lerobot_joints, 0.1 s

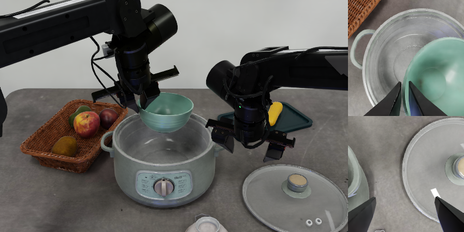R joints 36 82 67 -58 18 61, 275 -177 133, 37 -14 -92, -44 -90 -4, 67. L joints -46 105 110 -75 -16 -63, 318 52 223, 42 -2 -91, 31 -94 16, 6. Camera -331 -7 581, 86 -2 -50, -2 -100 0
{"right_j1.pos": 35.9, "right_j2.pos": 82.1, "right_j3.pos": 66.6, "right_j4.pos": -58.3, "right_j5.pos": 17.5, "right_j6.pos": 60.9, "right_grip.pos": 76, "left_j1.pos": -46.1, "left_j2.pos": 104.5, "left_j3.pos": 109.6, "left_j4.pos": -75.4, "left_j5.pos": -16.2, "left_j6.pos": -63.4, "left_grip.pos": 7}

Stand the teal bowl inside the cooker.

{"right_j1.pos": 40.9, "right_j2.pos": 80.7, "right_j3.pos": 65.3, "right_j4.pos": -61.5, "right_j5.pos": 19.1, "right_j6.pos": 67.8, "right_grip.pos": 78, "left_j1.pos": -46.2, "left_j2.pos": 104.6, "left_j3.pos": 109.3, "left_j4.pos": -75.4, "left_j5.pos": -16.2, "left_j6.pos": -63.4, "left_grip.pos": 0}
